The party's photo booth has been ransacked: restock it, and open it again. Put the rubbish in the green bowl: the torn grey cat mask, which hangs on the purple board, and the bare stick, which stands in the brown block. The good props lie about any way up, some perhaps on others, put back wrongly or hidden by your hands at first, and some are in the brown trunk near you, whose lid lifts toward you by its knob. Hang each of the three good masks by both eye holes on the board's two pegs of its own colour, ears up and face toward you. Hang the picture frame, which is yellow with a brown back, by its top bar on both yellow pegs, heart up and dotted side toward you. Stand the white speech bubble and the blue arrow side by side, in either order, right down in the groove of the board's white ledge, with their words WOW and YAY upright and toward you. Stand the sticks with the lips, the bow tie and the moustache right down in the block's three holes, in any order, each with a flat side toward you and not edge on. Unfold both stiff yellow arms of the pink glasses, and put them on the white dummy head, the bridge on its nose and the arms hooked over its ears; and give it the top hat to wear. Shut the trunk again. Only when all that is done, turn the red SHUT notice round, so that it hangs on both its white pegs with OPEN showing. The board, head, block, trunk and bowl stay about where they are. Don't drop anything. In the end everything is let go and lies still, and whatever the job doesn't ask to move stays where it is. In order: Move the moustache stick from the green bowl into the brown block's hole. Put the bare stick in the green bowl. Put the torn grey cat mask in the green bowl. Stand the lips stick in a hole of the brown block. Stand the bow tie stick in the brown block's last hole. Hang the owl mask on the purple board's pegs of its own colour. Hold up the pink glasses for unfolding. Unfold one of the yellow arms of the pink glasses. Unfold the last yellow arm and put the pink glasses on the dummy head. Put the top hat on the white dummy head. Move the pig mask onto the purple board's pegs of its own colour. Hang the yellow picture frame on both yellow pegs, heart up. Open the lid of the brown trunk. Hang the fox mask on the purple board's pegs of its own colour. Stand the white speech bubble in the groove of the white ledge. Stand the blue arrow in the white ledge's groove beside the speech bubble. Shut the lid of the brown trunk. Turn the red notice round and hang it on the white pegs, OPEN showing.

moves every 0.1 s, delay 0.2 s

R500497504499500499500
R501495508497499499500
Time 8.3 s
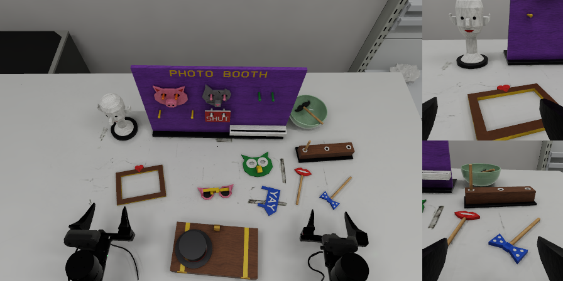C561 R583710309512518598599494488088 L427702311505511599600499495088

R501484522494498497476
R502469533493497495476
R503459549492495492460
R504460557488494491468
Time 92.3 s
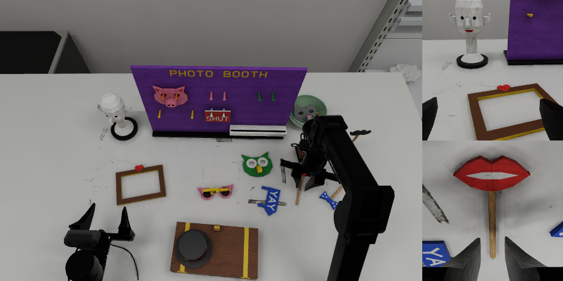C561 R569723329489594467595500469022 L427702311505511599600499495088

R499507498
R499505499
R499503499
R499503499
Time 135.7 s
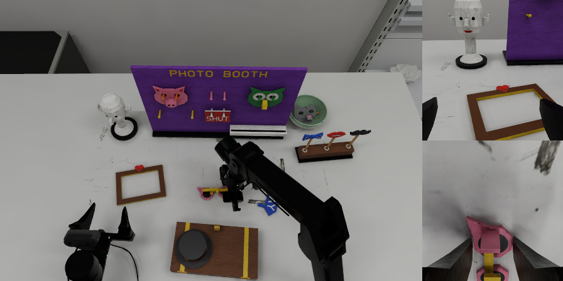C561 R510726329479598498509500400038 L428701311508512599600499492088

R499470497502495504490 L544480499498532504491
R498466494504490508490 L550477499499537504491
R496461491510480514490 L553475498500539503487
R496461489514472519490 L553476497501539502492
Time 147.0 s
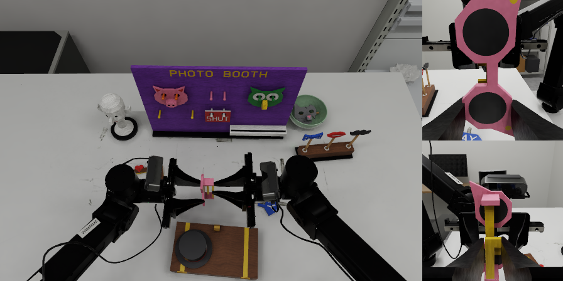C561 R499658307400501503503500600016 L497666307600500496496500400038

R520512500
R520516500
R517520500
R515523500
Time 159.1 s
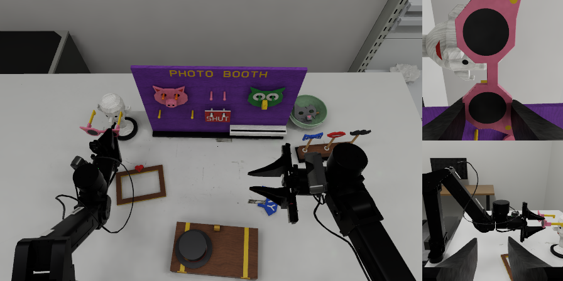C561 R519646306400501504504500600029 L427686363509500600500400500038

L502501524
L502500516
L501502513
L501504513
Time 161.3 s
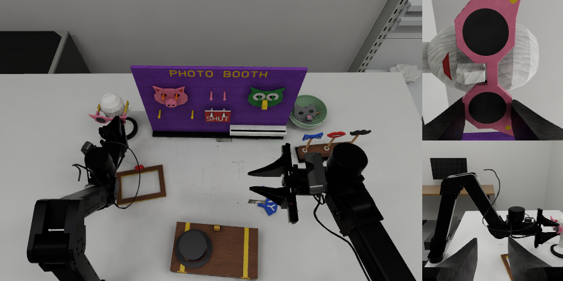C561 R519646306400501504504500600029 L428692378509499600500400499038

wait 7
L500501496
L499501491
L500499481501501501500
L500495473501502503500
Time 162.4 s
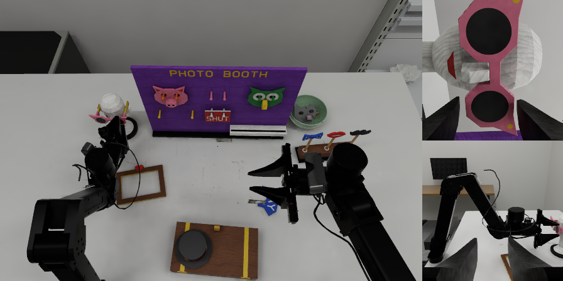C561 R519646306400501504504500600029 L428693377509500600500400500049

L504496467499506510500
L509498464498510517500
L516502463496516525500
L520505462494520531500
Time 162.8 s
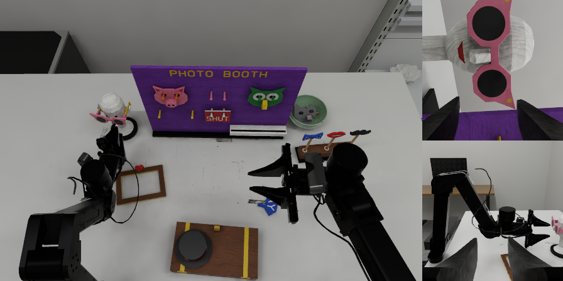C561 R519646306400501504504500600029 L428694367512503599507400502049

L524506461496524533509
L525509459497526533509
L525510458499528532510
L524509457501529531506
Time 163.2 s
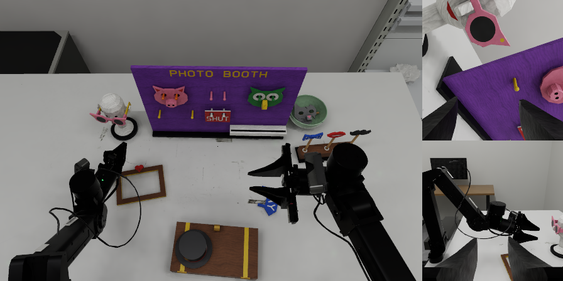C561 R519646306400501504504500600029 L435695352534516593542409501055

L525509456504531528509
L525508455506533526506
L526507454510534522509
L526506453512535520506
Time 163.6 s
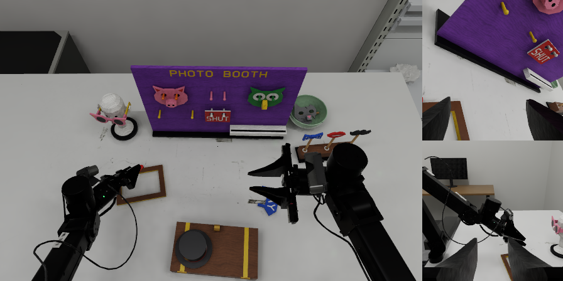C561 R519646306400501504504500600029 L444698337556532576568430479066

L527506452514536516509
L528505451516537514507
L529504449519538509513
L529503448521538505510
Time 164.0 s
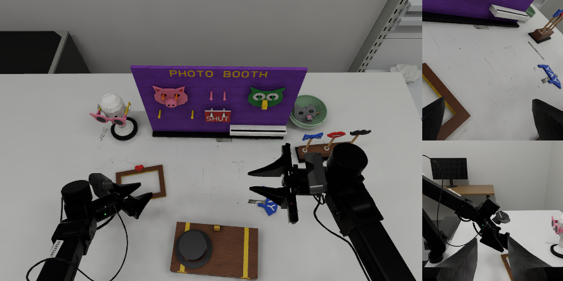C561 R519646306400501504504500600029 L454701320576539552565452441077

L529503447523536500505
L530502447524535496500
L528501450523531492500
L526500454522527490500
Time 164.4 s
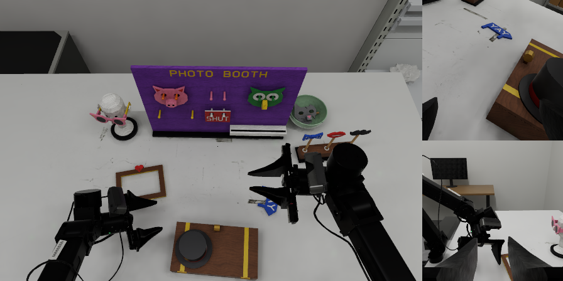C561 R519646306400501504504500600029 L464704301591535522532474409087

L519499466517519490500
L513496478513513492500
L506495489507506494500
L503495495503503496500
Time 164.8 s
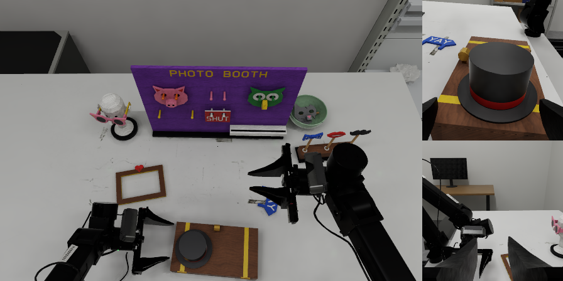C561 R519646306400501504504500600029 L473706286597524500501495400087

L501495498
L501495499
L500496498
L500496498
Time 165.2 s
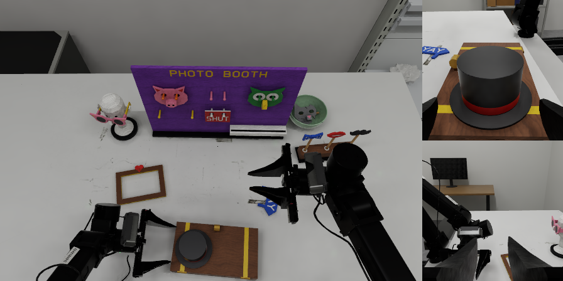C561 R519646306400501504504500600029 L474705285598522497497501400087

L500497499
hold
hold
hold
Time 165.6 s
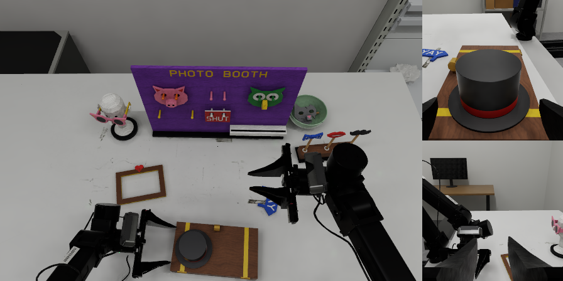C561 R519646306400501504504500600029 L474705284598521496496500400087

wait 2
L504501499
L507501499
L515502501
L520503502
L515501505
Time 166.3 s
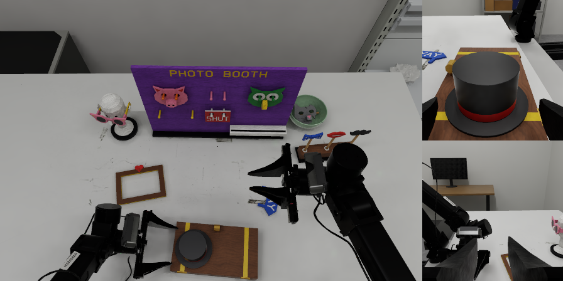C561 R519646306400501504504500600029 L475705283598520495495500400087

L513500505501497501500
L513501503
L514502503
L511501504
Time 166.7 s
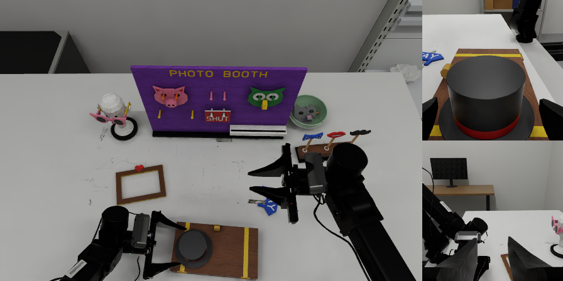C561 R519646306400501504504500600029 L481706283598520495495500400087

L508501504
L508501503
L508501503
L507501503
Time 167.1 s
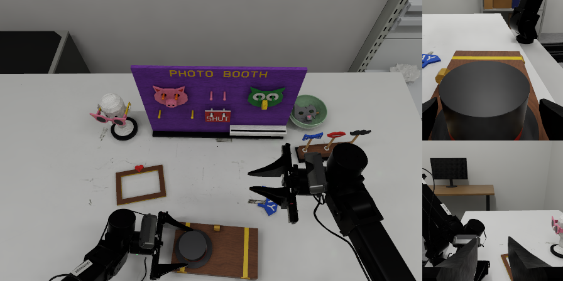C561 R519646306400501504504500600029 L485706283598521495495499400087

L506501503
L505501503
L503500503501498500460
L502500503501498500460
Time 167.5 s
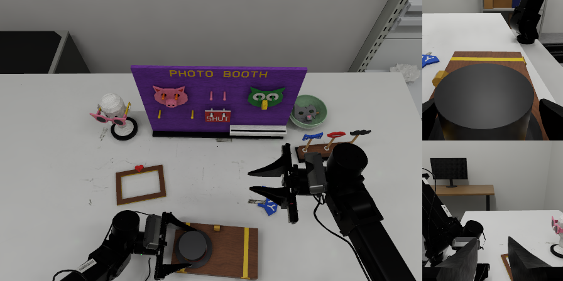C561 R519646306400501504504500600029 L488707283598521495495499400087

L501500502501499500460
L501500502501499500460
L500500502501499500460
L500500502501499500460
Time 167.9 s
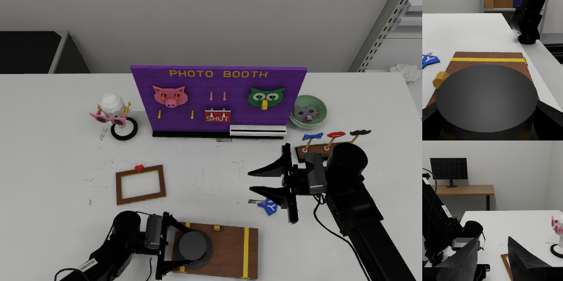C561 R519646306400501504504500600029 L488707283598521496496499400073

hold
hold
hold
hold
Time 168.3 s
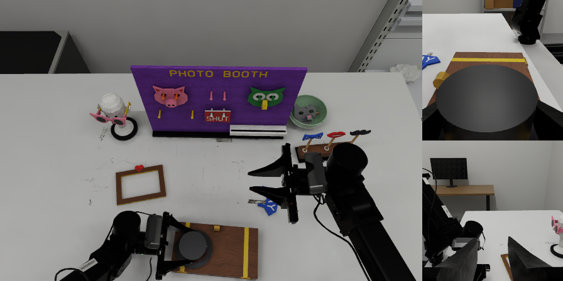C561 R519646306400501504504500600029 L488707283598521496496499400073

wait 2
L500496500
L500493500
L499484501
L499478501500500500490
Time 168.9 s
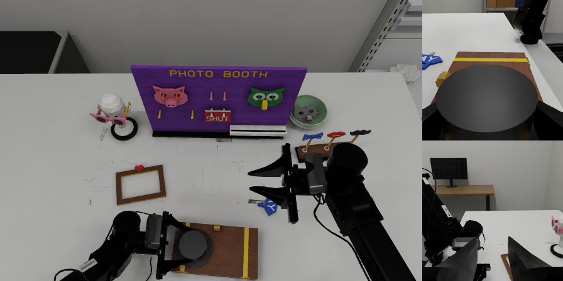C561 R519646306400501504504500600029 L488706284598521497497500400073

L492474511500496500490
L485476520499492501490
L475478534499486502490
L470479542499483502490
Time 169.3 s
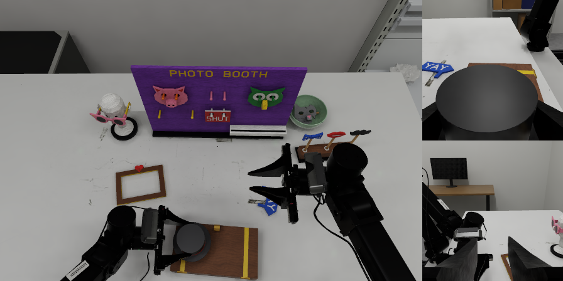C561 R519646306400501504504500600029 L486698288598522503503501400073

L467480549499481502490
L466480551499480502490
L465481552499479501490
L465481553499479501490
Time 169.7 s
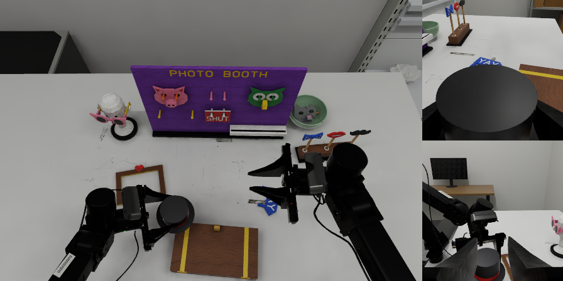C561 R519646306400501504504500600029 L476691303594524524524502403073

L465480554499478500490
L465478555500478500490
L465478555501477499490
L465478555501477499490
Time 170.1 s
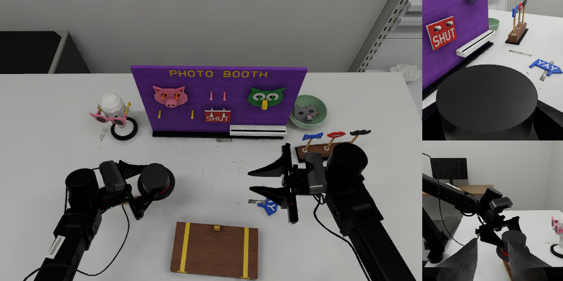C561 R519646306400501504504500600029 L461684327581527553554502416073

L464477556501477498490
L464477556501477498490
L464477556502476498490
L464477556502476497490
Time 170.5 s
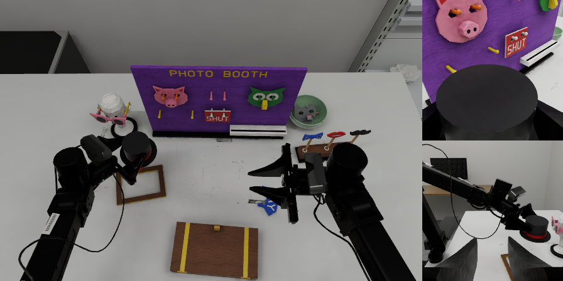C561 R519646306400501504504500600029 L449678346564527572574503433073

L463477556502476497490
L462477555502476497490
L463479553503477497490
L465483551503478496490
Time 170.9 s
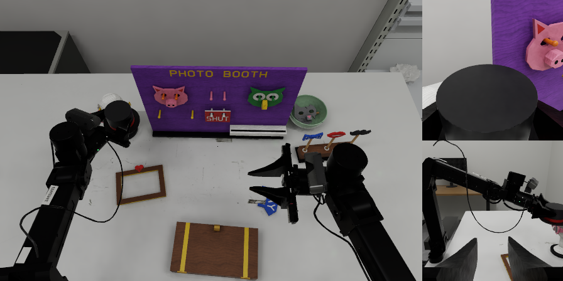C561 R519646306400501504504500600029 L434669370536524590593502462073

L472493540502482497490
L479500530502486497490
L490505517501493498490
L497506508
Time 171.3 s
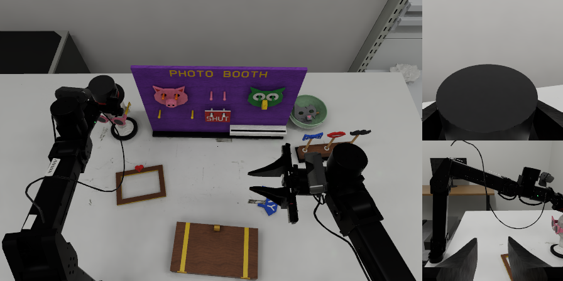C561 R519646306400501504504500600029 L422665387512521597599501488073

L501502503
L502499502
L502499502
L502499502
